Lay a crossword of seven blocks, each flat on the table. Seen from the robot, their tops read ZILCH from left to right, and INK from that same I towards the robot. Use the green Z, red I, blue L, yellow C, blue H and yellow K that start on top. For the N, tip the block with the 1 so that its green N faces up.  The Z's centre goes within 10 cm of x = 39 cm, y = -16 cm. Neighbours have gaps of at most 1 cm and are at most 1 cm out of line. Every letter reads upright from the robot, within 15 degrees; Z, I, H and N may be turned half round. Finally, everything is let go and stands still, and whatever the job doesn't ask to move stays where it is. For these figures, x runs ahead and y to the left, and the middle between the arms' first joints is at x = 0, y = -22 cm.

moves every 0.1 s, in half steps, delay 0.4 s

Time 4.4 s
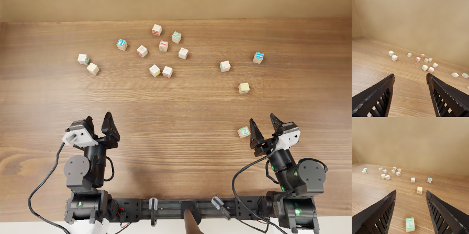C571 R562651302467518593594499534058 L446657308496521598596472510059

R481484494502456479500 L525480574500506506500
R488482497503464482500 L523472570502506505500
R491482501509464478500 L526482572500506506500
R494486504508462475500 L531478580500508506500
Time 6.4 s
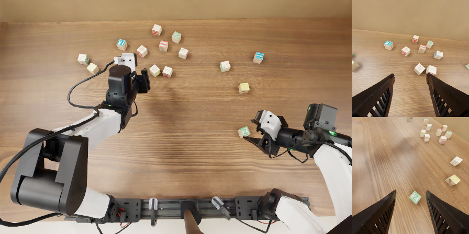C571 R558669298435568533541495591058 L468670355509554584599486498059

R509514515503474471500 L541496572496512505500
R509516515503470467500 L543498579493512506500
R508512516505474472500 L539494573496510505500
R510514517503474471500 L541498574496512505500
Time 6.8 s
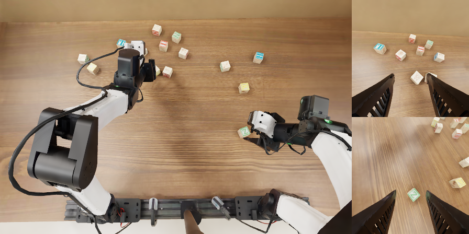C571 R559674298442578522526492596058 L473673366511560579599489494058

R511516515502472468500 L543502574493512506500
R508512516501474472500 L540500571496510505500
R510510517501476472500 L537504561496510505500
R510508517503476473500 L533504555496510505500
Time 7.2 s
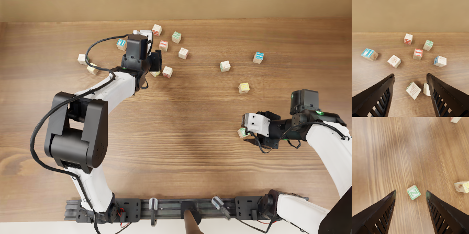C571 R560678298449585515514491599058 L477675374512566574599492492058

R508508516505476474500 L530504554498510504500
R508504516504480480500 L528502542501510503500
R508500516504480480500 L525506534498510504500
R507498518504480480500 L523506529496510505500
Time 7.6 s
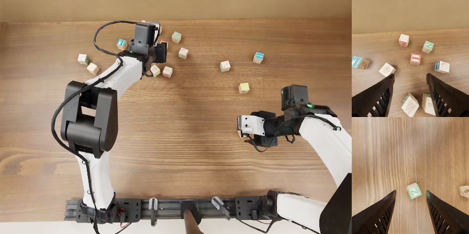C571 R561681298460591507500492600058 L481678382512572569599494489058

R505498519506480481500 L523506529496508505500
R504498517506482481500 L521506528497508503500
R504496517506484485500 L518500525499508502500
R505494519509480480500 L517502522498508504500
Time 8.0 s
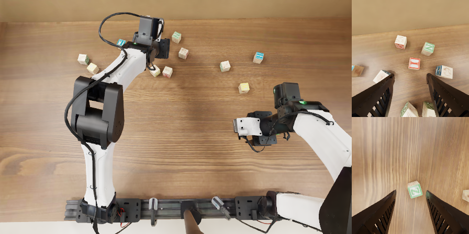C571 R561683298469595503489494599058 L483680386512575565599496486058

R504496521508474475500 L516506520493510506500
R502494520508474475500 L516506520496510505500
R505494519507482483500 L515502517501508503500
R505490519506490490500 L513498514502506501500
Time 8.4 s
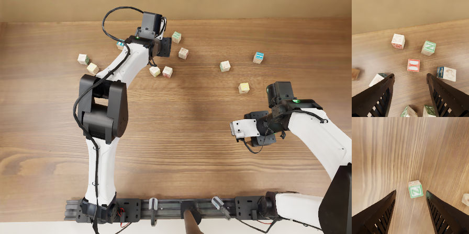C571 R562684298477597501481495598058 L484682388511579561599498484058

R503490519507494494500 L513496514503506499500
R500490520506496496500 L513494514505504498500
R499488519505496498500 L514498513505504498500
R497488518505496498500 L511498511
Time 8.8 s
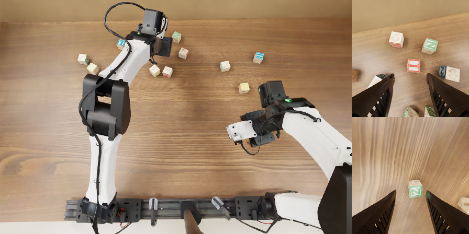C571 R562685298486599500472495596058 L484684388511581557598500482058

R496492514 L510498508
R500496506 L504496506
R500498504 L502494505
L501496503
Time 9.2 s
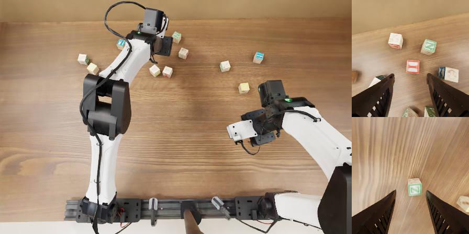C571 R563684299487599502470494595058 L485684389512581558598500480058

hold
hold
hold
L501516507497504501500
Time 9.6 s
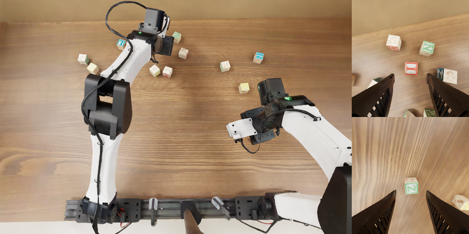C571 R562684300488599503469493595058 L486683390512580559598500480058

L501528513495506502500
L501538513495508502500
L497540507493508501500
L498530506493508501500
L498520506495506502500
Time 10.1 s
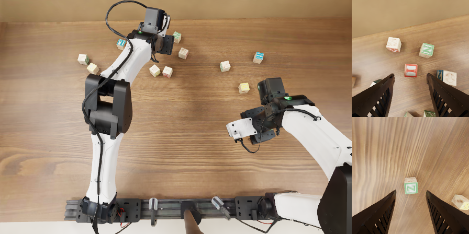C571 R562684300488599503469493595058 L487684392513580559598500478058

L496512505
L494514504
L494520504
L494524504496502500500
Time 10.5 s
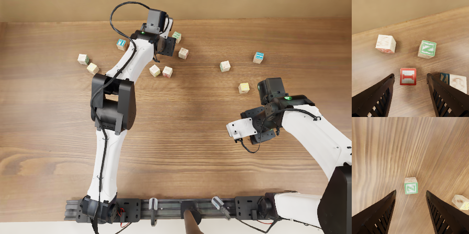C571 R562684300488599503469493595058 L488689393515581556597500474058

L492522499493500501500
L491514496
L490506498
L492502499
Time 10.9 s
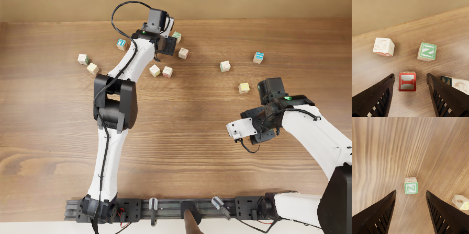C571 R562684300488599503469493595058 L489691395516581556596500473058

L490504498
L490504498
L492504499
L491504501
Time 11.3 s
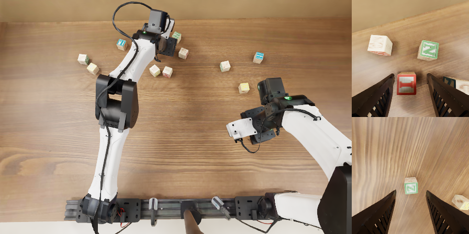C571 R562684300488599503469493595058 L489692395516582555596500472058

L493502501
L493502501
L496500500
hold
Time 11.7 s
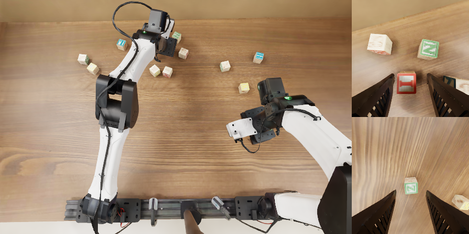C571 R562684300488599503469493595058 L489692394516583554596500472058

hold
hold
L500498500501500498463
L500500500500502500463
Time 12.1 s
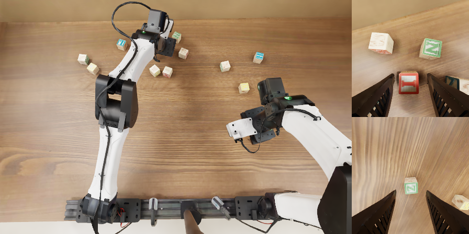C571 R562684300488599503469493595058 L488693394515583554596500473058

L500500500500500500484
L500498500502500501493
L500498500502500501493
L498500499500500500493
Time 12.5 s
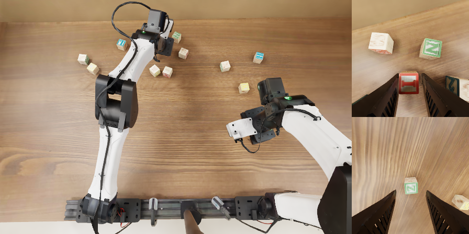C571 R562684300488599503469493595058 L488693394516583554596500473029

L499472497503500499490
L499442497505500498490
L499438497
L504422486509516499490
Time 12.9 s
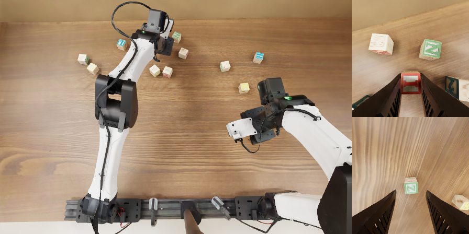C571 R562684300488599503469493595058 L488693395516582554596500473029

L509408480512532498490
L518404462514544497490
L525404450517550496490
L534420430514554497490
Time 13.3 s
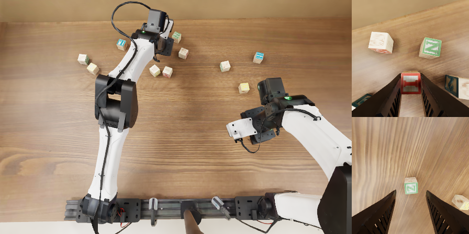C571 R562684300488599503469493595058 L488692393516583553596500471029

L540434421512556497490
L534448440510542498490
L535452439510542498490
L538456431510544498490
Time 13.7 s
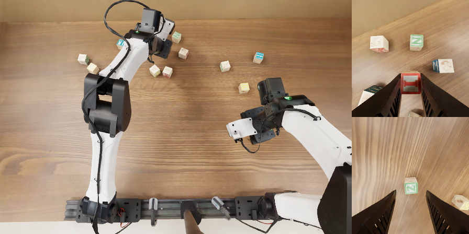C571 R562684300488599503469493595058 L490685385528582550587500452029

L534454440510538498490
L539450438512542497490
L543452429512546497490
L538456440512538497490
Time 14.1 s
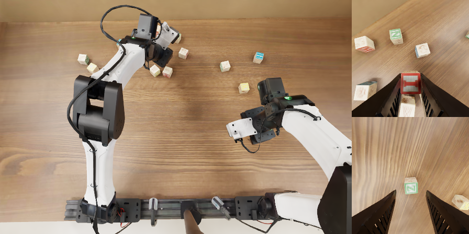C571 R562684300488599503469493595058 L493683373539582542574499433029

R497504501497498501500 L542458435513540495490
R498508504 L547462424510546496490
R499508502 L543462434509540495490
R497506503500496500500 L545464430510542496490
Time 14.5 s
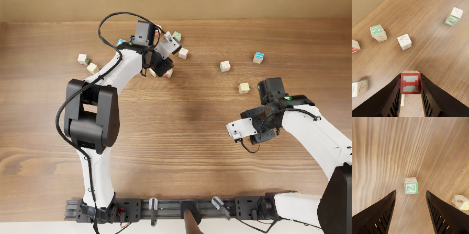C571 R562684300488599503469493595058 L494682365545582536563500422029

R496508505 L545470419509546495490
R497508503498496499500 L538472429508540497490
R498516504496494498500 L540480430506544496490
R500522506496494500500 L539488428505548498490
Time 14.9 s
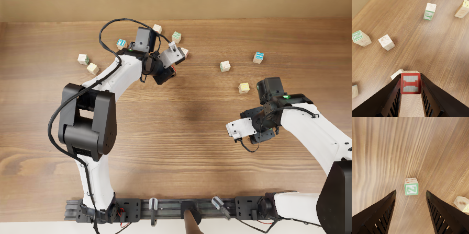C571 R562685300488599501469495595058 L498681356551581530548501413029

R500518504498494499500 L534488440503538497490
R500520504498494499500 L532494455505542498490
R500524504498494499500 L527504461503546497490
R499524502496494498500 L523514475502538496490
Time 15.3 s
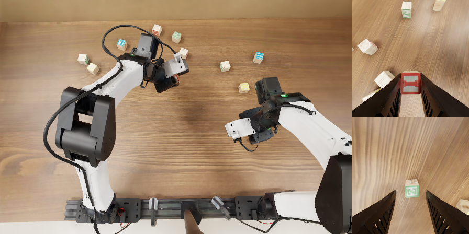C571 R562687300488599497468499595058 L501683346555581518531501405029

R500516500 L525520493504526495490
R501508503 L521524496502516496490
R501506503 L520518498499510497490
R501506503 L520512500500508496490
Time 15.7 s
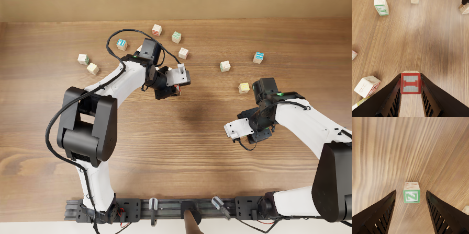C571 R562691300488599494466501594058 L503685339557582507512500401029

R502508501500496500500 L522508500500506496490
R502506501 L521502502500504496490
R501508503 L521502502500504496490
R501510503 L523504503502504496490
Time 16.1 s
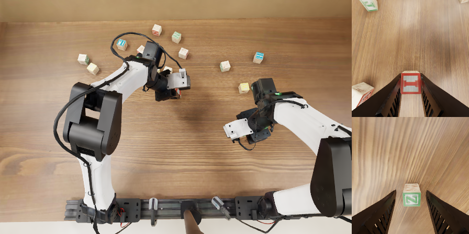C571 R562691300488599494466502594058 L503691338556583503508498400029

R501510503 L521506502502504496490
R502508501 L521502502502504496490
R501506498 L520500500
R501506498 L520498500500504496490
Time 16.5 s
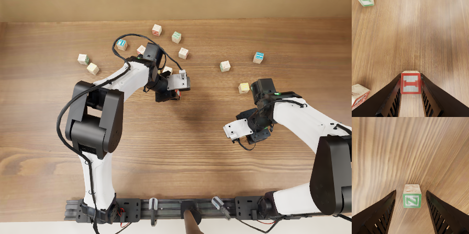C571 R562692300488599494465502594058 L503692338556583502508497400029

R503506499 L520498500500504496490
R501506498 L520498500500504496490
R502506494 L518496499
R502504494 L513498499
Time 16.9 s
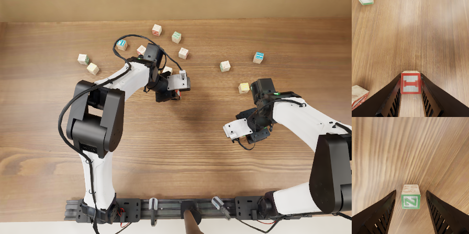C571 R562693301488599494465502594058 L503693339556583502507497400029

R503504493 L506498500
R501504492
R501504492
R502504494
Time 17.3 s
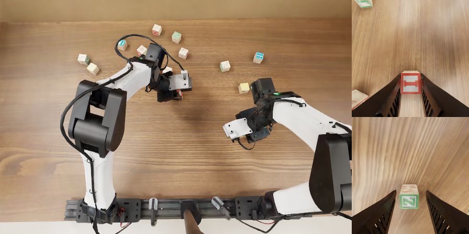C571 R562693301488599495464501593058 L505693338557582501506497400029

R502502496
hold
hold
hold
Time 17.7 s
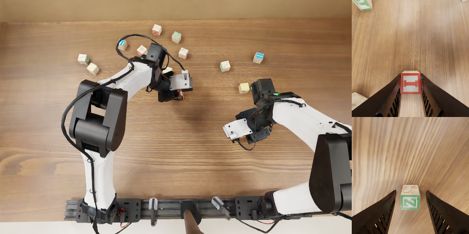C571 R562693301488599494464501593058 L506693338558582501505497400029

hold
R500500500500500500464 L500500500500500500530
R500500500500500500464 L500500500500500500530
R500500500500500500483 L498500499500500500517
R500500500500500500493
R500500500500500500493
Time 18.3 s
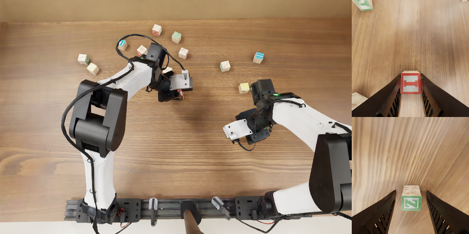C571 R562693300488599494464502593039 L506692339558582501505497400041

R500500500500500500493
R499468502506500500490 L500468500505500498500
R499436502514500502490 L500438500508500497500
R485418515520504504490 L499410502513500495500
R470412531526508506490 L500384506519500491500
R445432542519512506490 L486392522519488491500
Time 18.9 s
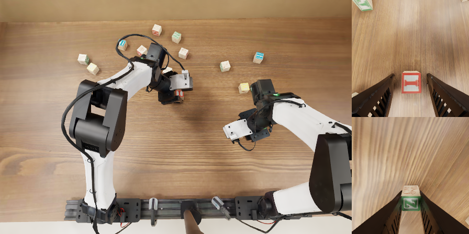C571 R562692300488599494464502593029 L506692338558582501505497400058

R427440554517514507490 L472416531514478493500
R434452548514516508490 L464448528505474498500
R433466546508518508490 L447464538503468499500
R427478545501516507490 L439468546503466499500
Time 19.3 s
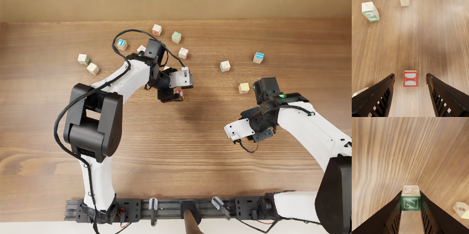C571 R559684301488599501464495593029 L506682339560580505505503400058

R421480549500516506490 L433468552504466500500
R418480550500516506490 L426468558504464502500
R416480549500518506490 L423468565506464502500
R417482548500516506490 L423472570506464502500
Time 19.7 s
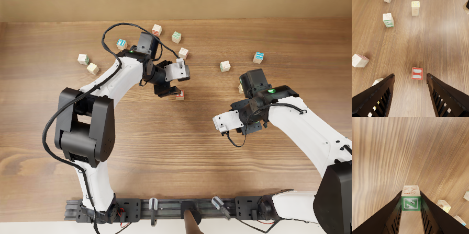C571 R548680307486599505468490594029 L501678344561578513517502402058

R417484548498516504490 L419482568503464503500
R416484549498516504490 L419494568501464503500
R416484549500516504490 L419506564497464503500
R417484548500516504490 L418510561497464503500
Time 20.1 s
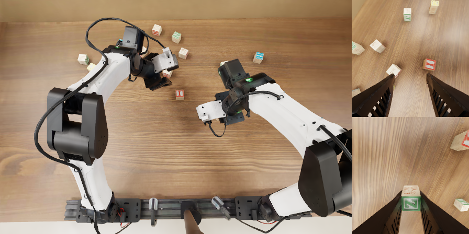C571 R536679314484599505473491596029 L491675353558578523533503406058

R417484548501516503490 L417506563497464503500
R417484548501516503490 L418504561497464503500
R417486548501516503490 L417502563497464503500
R417488548501516503490 L414506559495462502500
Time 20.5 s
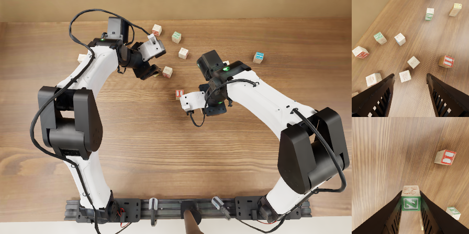C571 R521679322484599503478493597029 L479674364554577534549504413058

R417488548502516501490 L416508556494462504500
R421494543500514500490 L414510555494462504500
R426498543502514501490 L413510557495462502500
R431502540502514501490 L414512555495462502500
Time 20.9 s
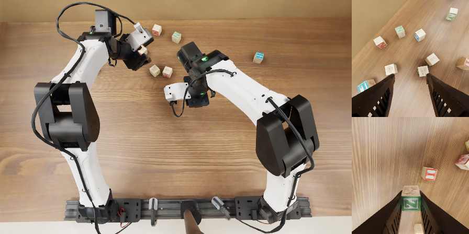C571 R510679328484599502483495598029 L469673373549577541561504421058

R443510532500514500490 L416520551493462501500
R455516524500514500490 L425524544493462501500
R466516518500514500490 L432526537493466501500
R475510513501510498490 L446522525492470503500
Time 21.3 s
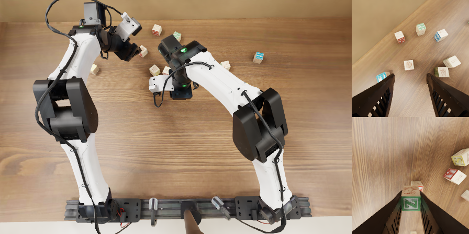C571 R499681334485599501488497599029 L459674383542577548573503431058

R481508509501508498490 L453522519492470503500
R485508509 L457524514494470504500
R487510505 L460526513495470502500
R490508504500502500490 L462526512495472502500
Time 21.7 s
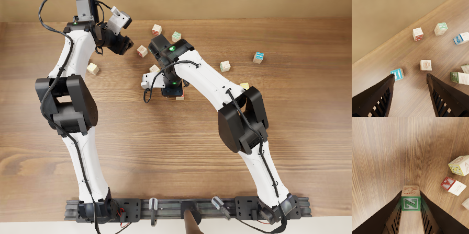C571 R494686336486599500493499600029 L451677389536578552581501442058

R490506502 L465528505493474501500
R490510504 L468530504492472503500
R490508504500502500490 L469530502494468504500
R490508504 L472536499492464503500
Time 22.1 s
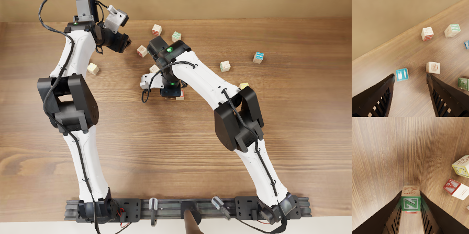C571 R494688336487599499494500600029 L448678392531578554587500450058

R489506506 L479540489488470502500
R489498506 L482530486490478502500
R486494507 L485520489492486503500
R486494507 L488516488494490504500
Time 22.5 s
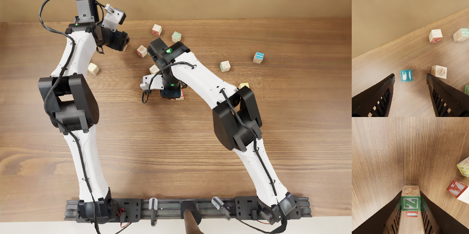C571 R494691336489599497494502600029 L445680394524578558592501461058

R486494507 L489514491496492505500
R486492507 L491514490494492504500
R490492504 L492508492497494503500
R493496501 L495500496
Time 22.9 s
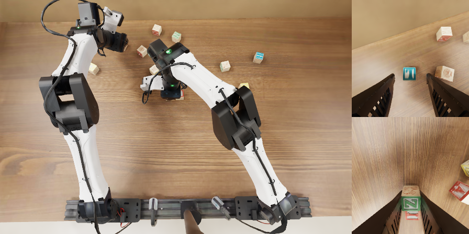C571 R494691336489599497494502600029 L444682394521579558594499467058

hold
L500492500
L501490503
L501490503
